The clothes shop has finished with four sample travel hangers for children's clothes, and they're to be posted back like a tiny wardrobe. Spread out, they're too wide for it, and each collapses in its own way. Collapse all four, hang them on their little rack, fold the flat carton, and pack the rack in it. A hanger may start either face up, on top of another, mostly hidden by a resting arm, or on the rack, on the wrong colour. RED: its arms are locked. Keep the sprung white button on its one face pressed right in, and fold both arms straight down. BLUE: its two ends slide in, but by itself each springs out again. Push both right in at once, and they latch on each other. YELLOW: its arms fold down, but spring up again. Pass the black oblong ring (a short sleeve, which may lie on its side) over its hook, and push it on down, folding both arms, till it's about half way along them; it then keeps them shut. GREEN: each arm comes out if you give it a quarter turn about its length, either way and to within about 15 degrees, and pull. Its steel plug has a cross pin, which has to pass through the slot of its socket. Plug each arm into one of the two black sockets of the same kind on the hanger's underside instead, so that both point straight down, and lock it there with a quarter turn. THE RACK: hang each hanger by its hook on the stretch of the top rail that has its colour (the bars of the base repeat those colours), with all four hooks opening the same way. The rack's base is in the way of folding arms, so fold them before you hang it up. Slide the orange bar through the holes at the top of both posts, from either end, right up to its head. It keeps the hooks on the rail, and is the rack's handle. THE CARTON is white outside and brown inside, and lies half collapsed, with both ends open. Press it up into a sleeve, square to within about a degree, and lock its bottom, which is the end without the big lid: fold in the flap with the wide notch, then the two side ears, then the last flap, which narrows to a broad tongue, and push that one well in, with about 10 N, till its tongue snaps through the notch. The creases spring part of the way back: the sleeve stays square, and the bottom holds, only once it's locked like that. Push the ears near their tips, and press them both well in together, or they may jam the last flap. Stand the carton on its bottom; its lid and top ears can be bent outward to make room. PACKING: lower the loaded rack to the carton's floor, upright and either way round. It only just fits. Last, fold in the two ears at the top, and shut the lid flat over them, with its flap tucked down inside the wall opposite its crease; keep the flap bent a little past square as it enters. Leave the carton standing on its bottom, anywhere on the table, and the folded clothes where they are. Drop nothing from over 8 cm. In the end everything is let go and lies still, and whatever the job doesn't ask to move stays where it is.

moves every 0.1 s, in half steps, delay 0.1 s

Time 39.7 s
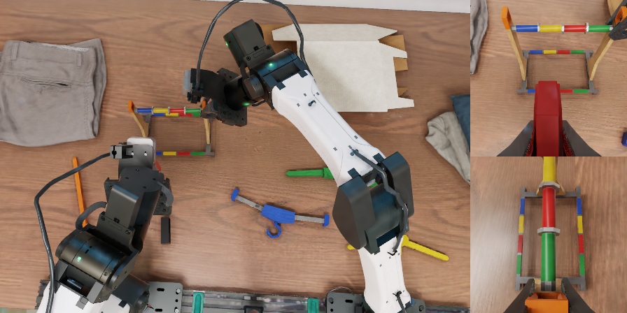C573 R479692333437578500501501600021 L457676300500568573600500500016

R500502504502500500518
R493486513508500503500
R493478511508500505500
R493478511508500505500
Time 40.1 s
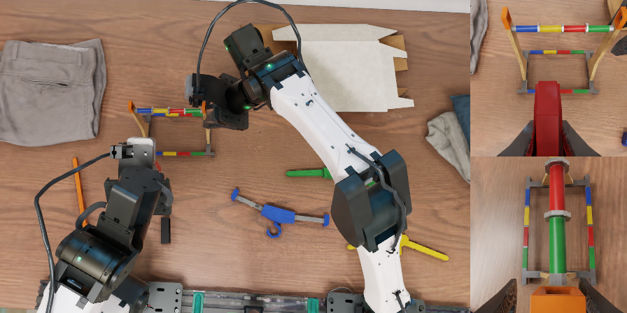C573 R480696332439579497501505600041 L457676300500568573600500500016

R511460507506500504500
R526444504
R538428503506500504500
R543408513513498507500
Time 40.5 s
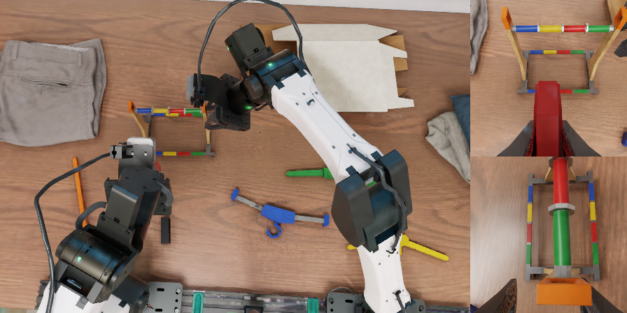C573 R482695331441580495502508600041 L457676300500568573600500500016

R543396511513496509500 L514528525
R539384509517494511500 L526558550
R560420474517498507508 L530588562494502502490
R584460438516502501508 L530604560488502505490
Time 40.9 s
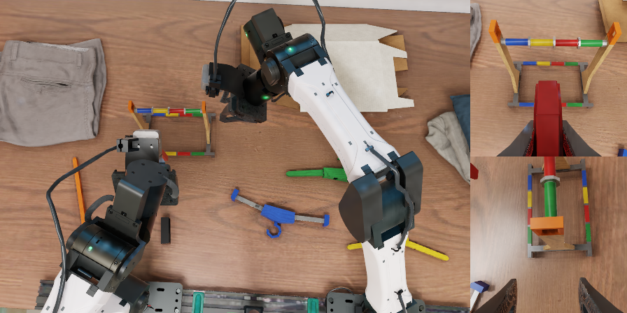C573 R490688333442581495504509600043 L460680306502565576600498499016

R604494407510506493500 L528594554490502505490
R612514404507508487500 L524586550492500505490
R614528408507510483500 L512556529494500504490
R616534412507510481500 L501532508494500504490
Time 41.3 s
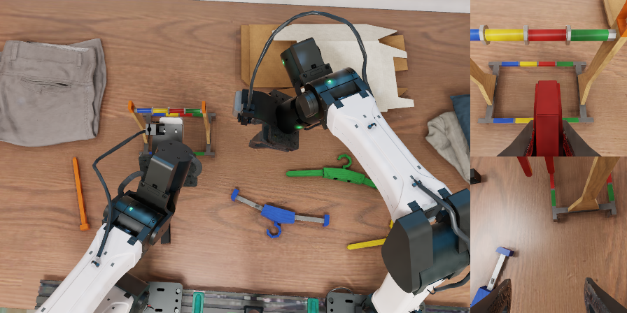C573 R506690318445584499509507599049 L466694316502567574600499498016

R614534412507510481500 L494510498
R614536412509510481500 L496504500
R614538412509510481500 L496504500
R614540414509508481500 L496504500
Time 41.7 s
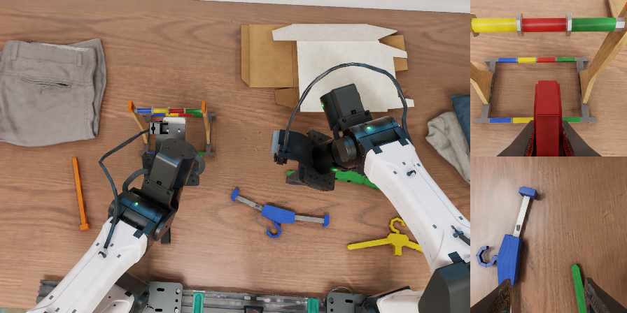C573 R525699301454589502518508598049 L466696317501568573600500498016

R612542416507508481500 L496504500
R610544416507506479500 L496504500
R595538425507504481500 L496502500
R582534434505500484500 L498502500
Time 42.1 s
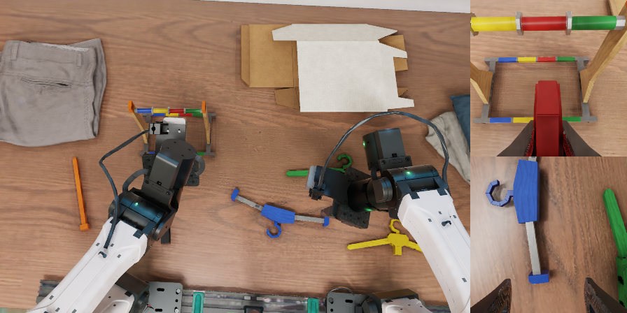C573 R544706287463593505528506596049 L466697317501569573600500498016

R549520458505496490500
R525508478504492494500
R507500491504492496500
R506498494504494498500
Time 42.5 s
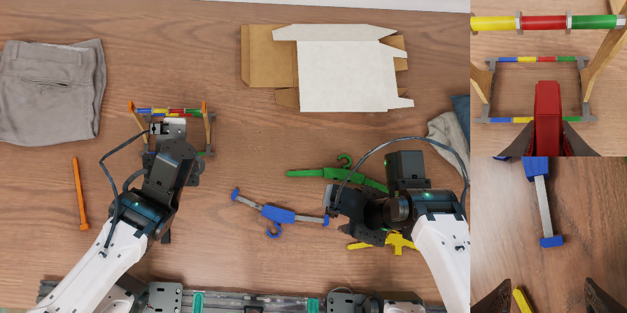C573 R551710281468594507529503596049 L466697317501569573600500498016

R504498494
R504498494
R502498494
R502500496
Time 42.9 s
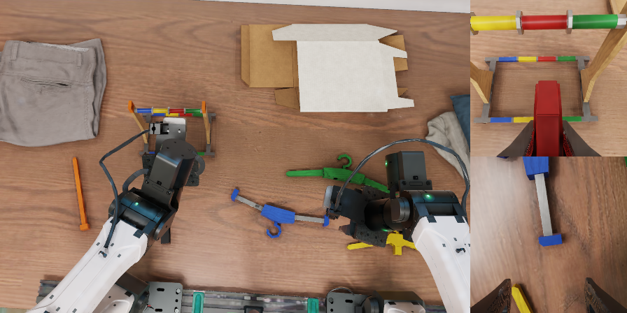C573 R552710281468594508527501596049 L466697317501569573600500498016

hold
hold
hold
L500498522
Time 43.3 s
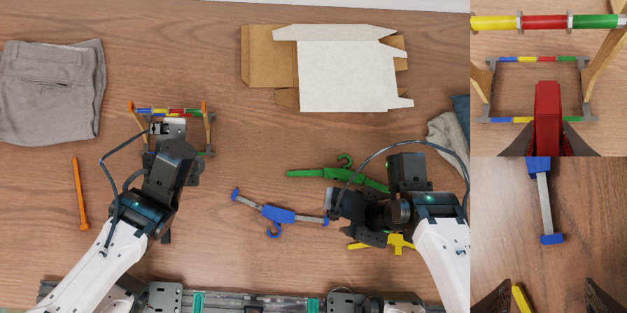C573 R552710281468594508526501596049 L466697317501569573600500498016

L501496540
L505492546500502498490
L513476547504504496490
L517468547508504493490
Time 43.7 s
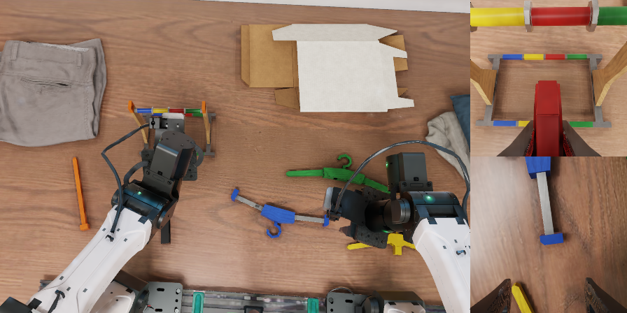C573 R552710281468594508526501596049 L464701320498571570600502501016

L517470543508506493490
L515474537506506496490
L514474533506504496490
L516472531508504495490
